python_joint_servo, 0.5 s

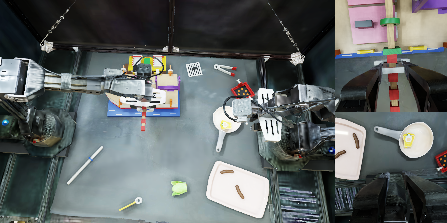R joints -5 -38 34 1 84 -5, 13 -276 234, 0 16 -99, 100 1 1, 20. L joints 10 12 8 13 69 -89, 108 85 117, 21 3 -98, 5 -100 -2, 31. Camera -208 -18 899, 35 2 -94, 6 -100 0
right.servo_j([-0.089, -0.667, 0.596, 0.014, 1.461, -0.080])
right.gripper.move(0.020)
left.servo_j([0.168, 0.205, 0.142, 0.235, 1.203, -1.552])
left.gripper.move(0.031)

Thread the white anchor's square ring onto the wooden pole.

right.gripper.move(0.021)
left.servo_j([0.136, 0.212, 0.171, 0.261, 1.176, -1.594])
left.gripper.move(0.019)
